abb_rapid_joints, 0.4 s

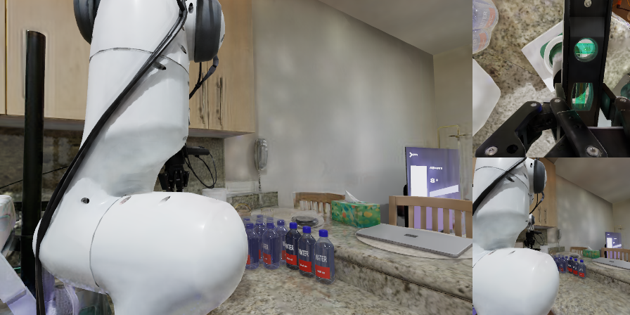R joints 28 4 35 -108 -3 113 -52, 275 512 309, 2 0 -100, -89 -45 -2, 40. Camera -79 -286 417, 62 79 3, 79 -62 -3
MoveAbsJ [28.3,3.7,34.6,-108.3,-2.9,113.0,-51.7], vmax, fine, tool0;
g_MoveTo 39.9;

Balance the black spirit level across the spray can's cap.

MoveAbsJ [29.2,7.8,35.0,-110.5,-4.5,118.2,-49.6], vmax, fine, tool0;
g_MoveTo 0.0;
